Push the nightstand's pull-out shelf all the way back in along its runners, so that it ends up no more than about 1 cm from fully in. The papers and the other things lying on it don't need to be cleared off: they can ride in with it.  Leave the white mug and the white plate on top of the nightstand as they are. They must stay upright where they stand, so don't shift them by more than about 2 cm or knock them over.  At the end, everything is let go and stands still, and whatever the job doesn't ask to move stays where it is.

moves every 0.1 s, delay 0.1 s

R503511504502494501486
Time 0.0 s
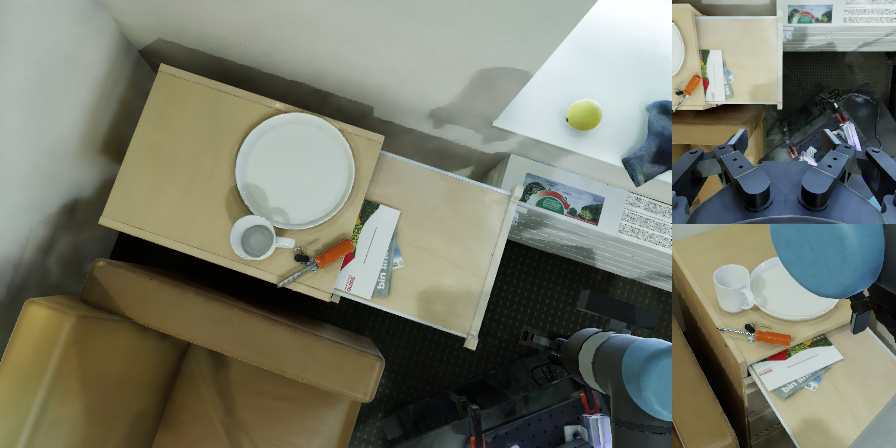C584 R579728227498600503595503469085

R505522507504489502486
R510540512507481503472
R512550515508477504485
R515562519509474504472
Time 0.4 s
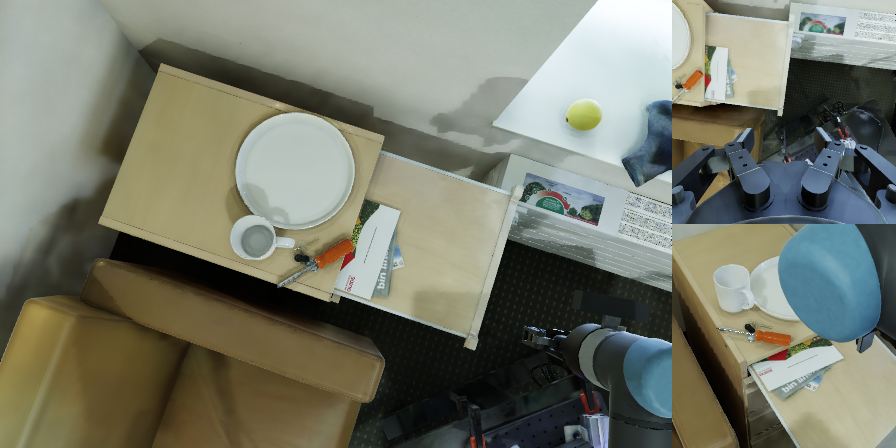C584 R583742232493599511599508494057

R515565520509475504485
R515568520509475504472
R515568519508475504484
R514569519508474504472
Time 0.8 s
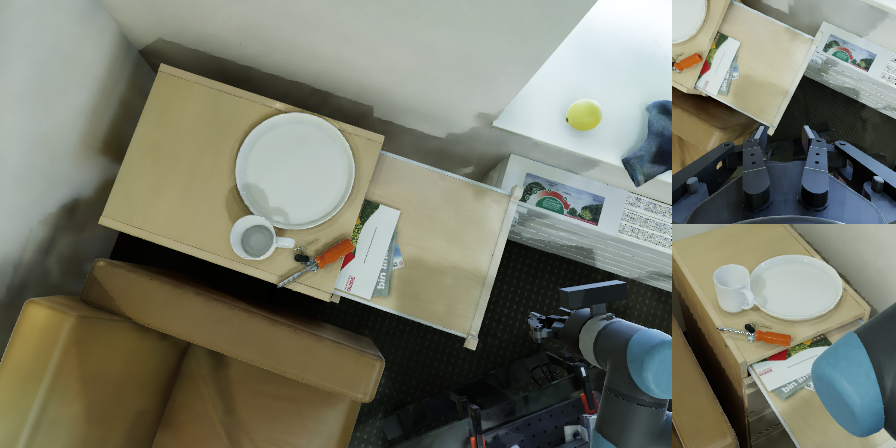C584 R587763239484597518597511523029

R514569519508474504485
R513569519509474505473
R512569519509475505485
R510570518509475505486
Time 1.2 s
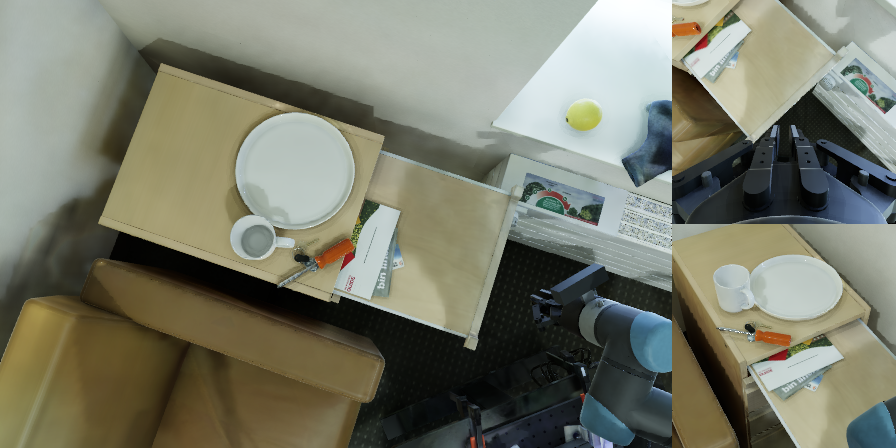C584 R593788247472593522583511555001

R509570518508475504500
R507570517508474504500
R505569518508474504500
R501564516509475505499
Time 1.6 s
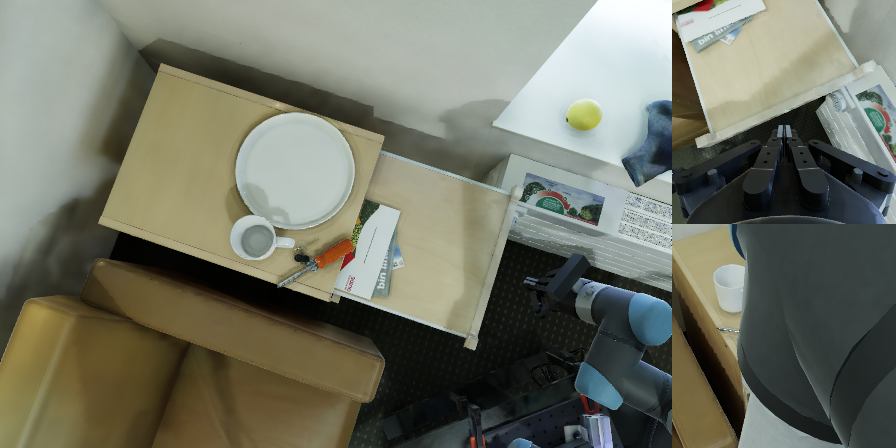C584 R596814254461589521560507580001

R498559515509475505499
R493546510507479504499
R490537508506482503499
R492519503503490501499
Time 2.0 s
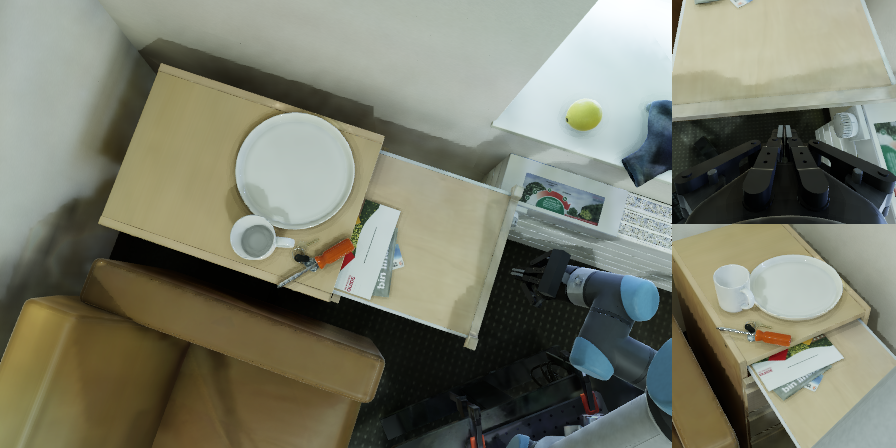C584 R594832259451585518535501594001

R496509501501496501499
hold
hold
R499500498
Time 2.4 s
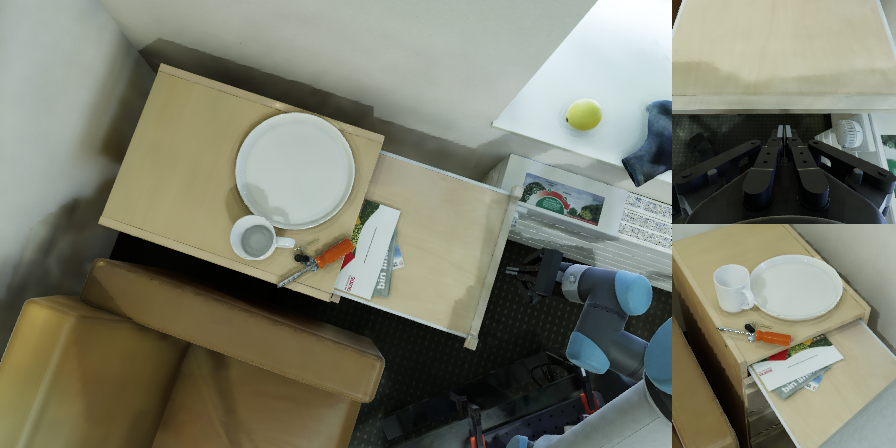C584 R593834259450585517532500595001

R499500498
hold
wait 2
R496501501
R493502502
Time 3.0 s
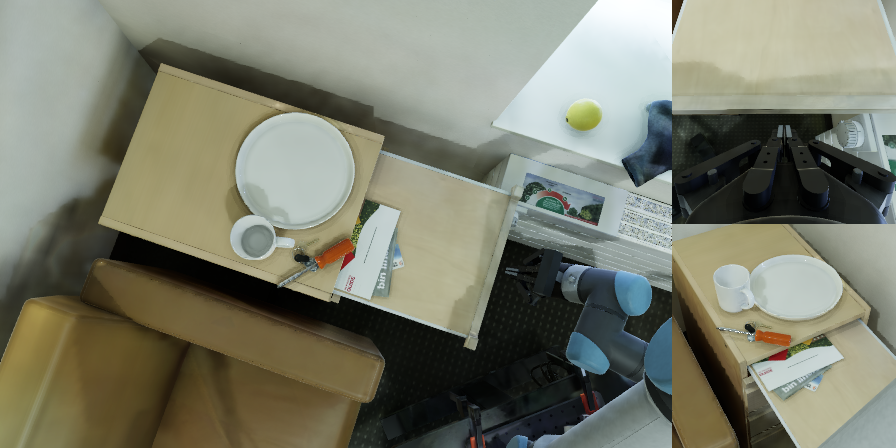C584 R592834259450585517532500595001

R488503504
R486503505
R481502506
R479501507
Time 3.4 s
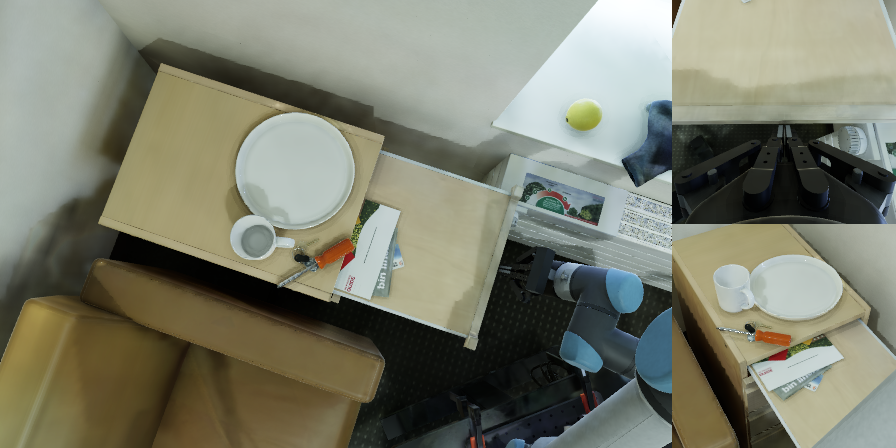C584 R587835261450585517532500595001

R472501509
R468501511
R461500513
R458500514
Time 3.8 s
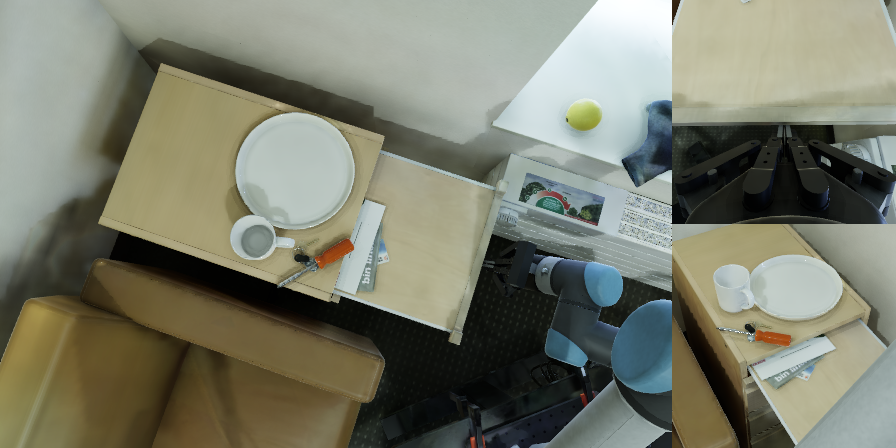C584 R577835264450585517532500595001

R455500515
R455501515
R455501515
R455501515
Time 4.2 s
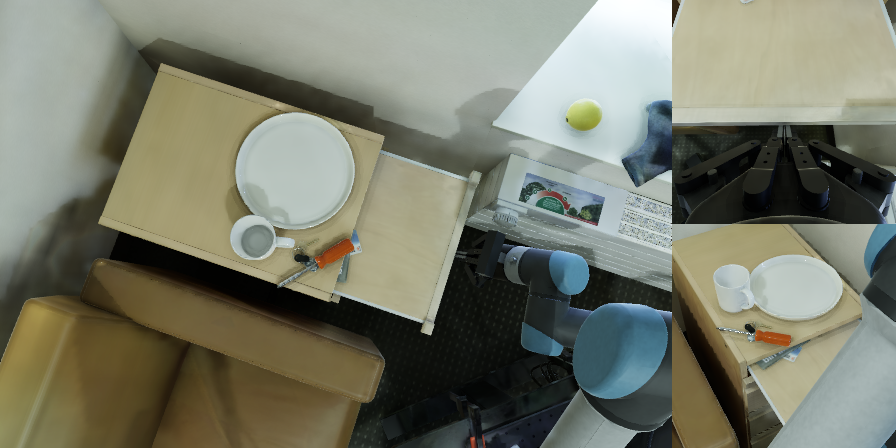C584 R561835270450585517532500595001

R455500515
R455500515
R455501515
R455501515
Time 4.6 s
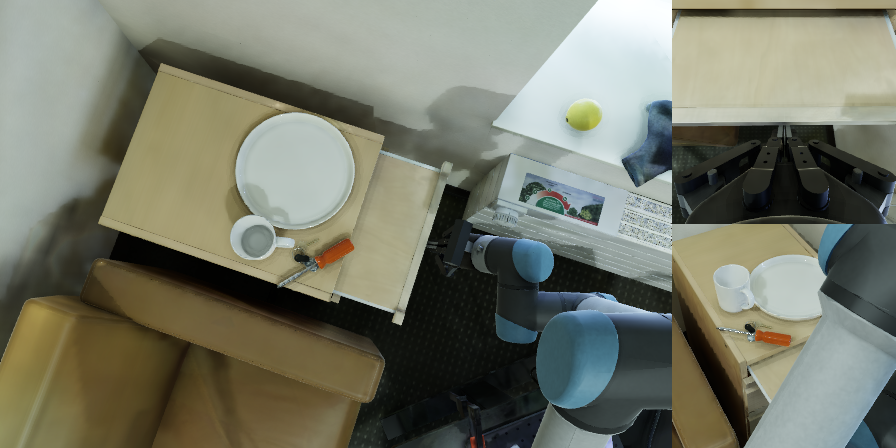C584 R545835275450585517532501595001

R455501515
R456501515
R459501514
R461501512
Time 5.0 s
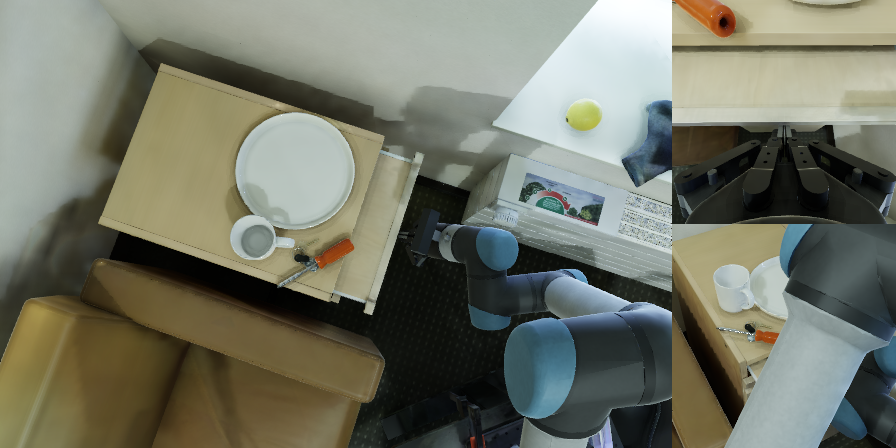C584 R529835281450585517532500595001

R467501510
R471501509
R478501507
R482501505
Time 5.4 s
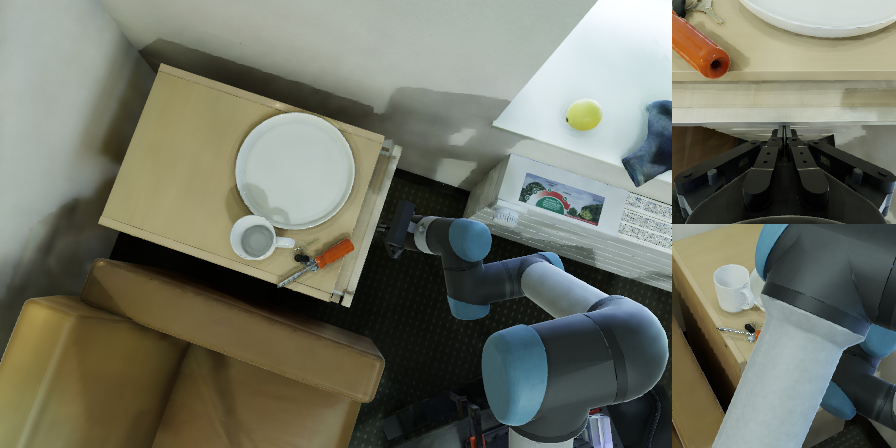C584 R518834285450585517532500595001

R488501503
R491501502
R495502501
R497502500
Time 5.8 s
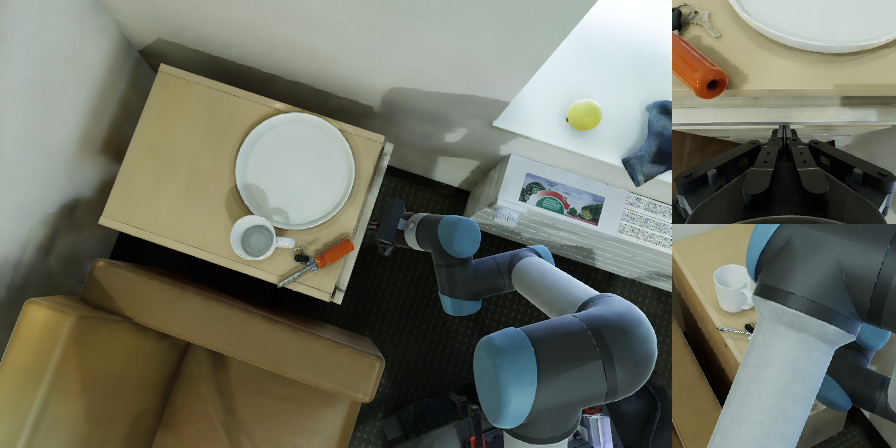C584 R515835285450585517532500595001

hold
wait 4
R506499498
R513497496
R524486492501500500540
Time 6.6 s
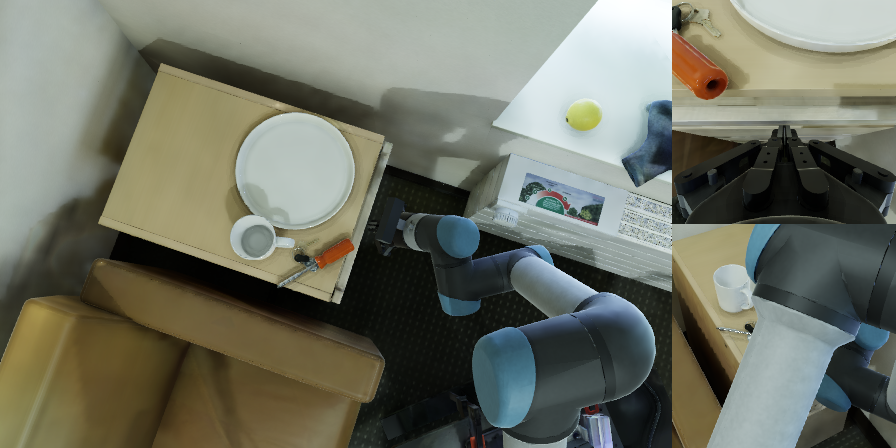C584 R517835284450585516532501595001

R530476491501500500540
R534461490501500500540
R533454491500500500540
R530450492500500500540
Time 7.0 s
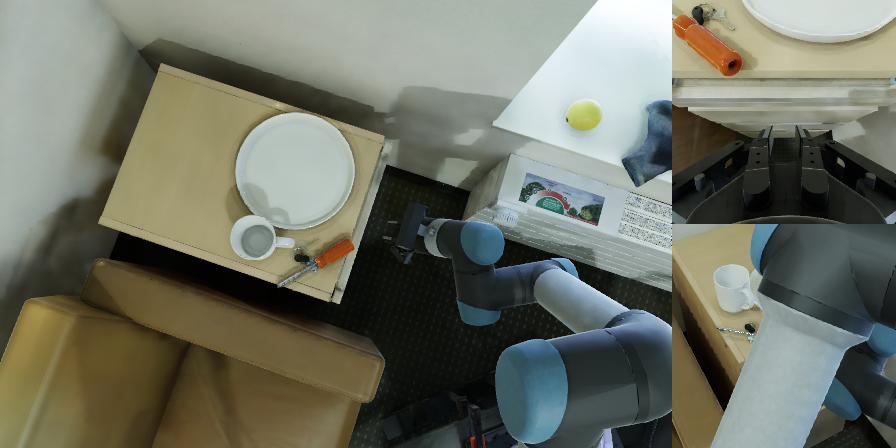C584 R528824281450585517532500595040

R527452493500500500540
R520462494501500500532
R515472496501500500519
R508486498500500500506
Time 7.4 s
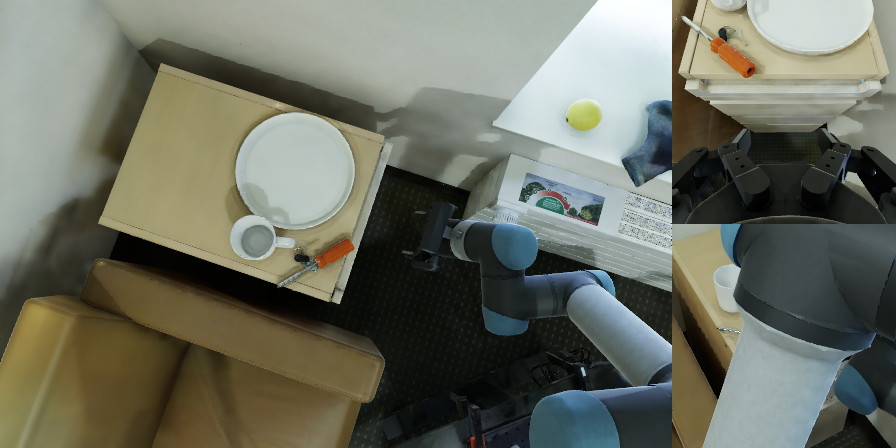C584 R535810278450585517531500595084

R504493500
R501498500
R501498501
R501498500
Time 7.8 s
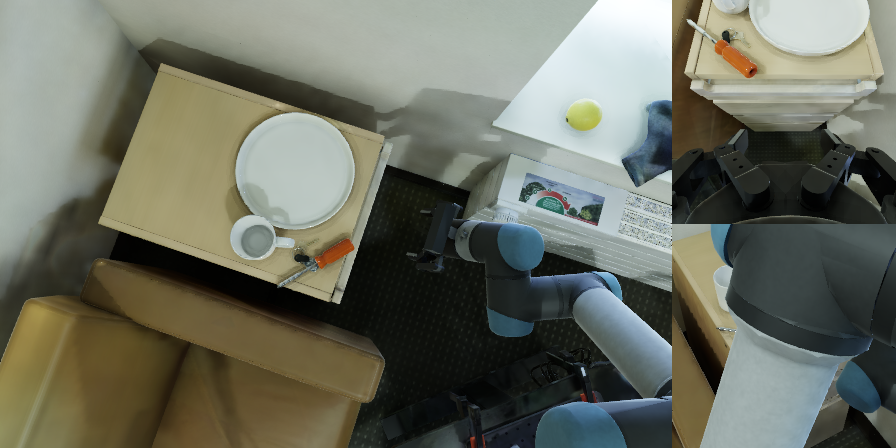C584 R536808278450585516531500595085

R501498500
hold
hold
hold
hold
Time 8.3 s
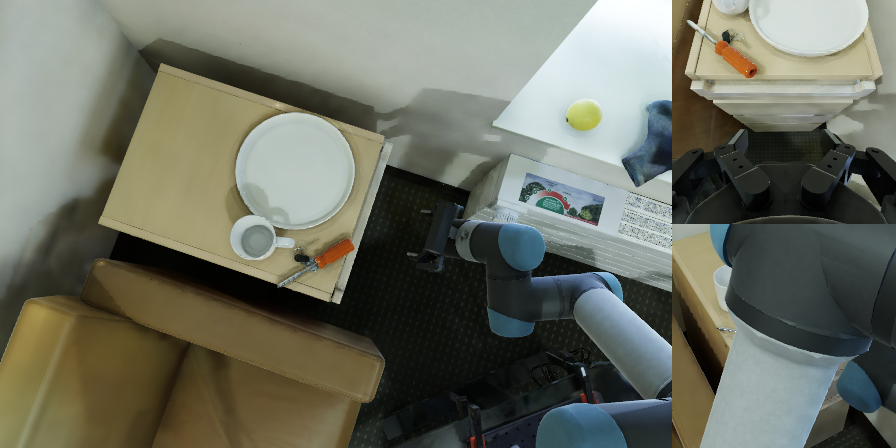C584 R536808278450585516532500595085

hold
hold
hold
hold
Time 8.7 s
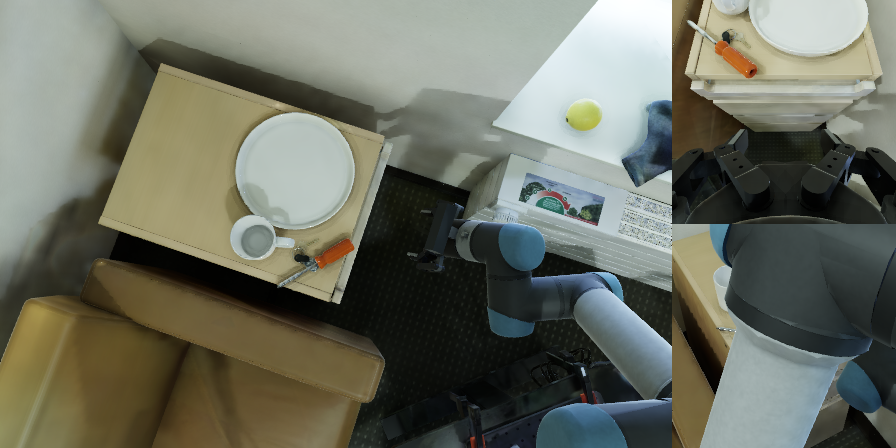C584 R536808278450585516532500595085

hold
hold
hold
hold
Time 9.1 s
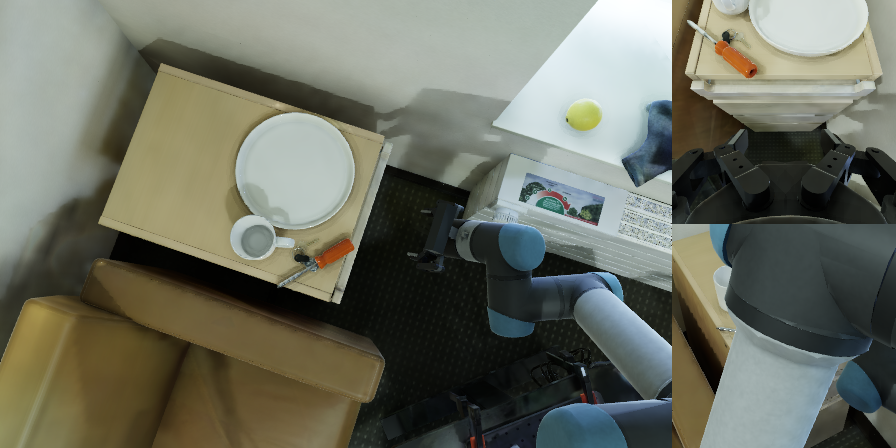C584 R536808278450585516532500595085

done
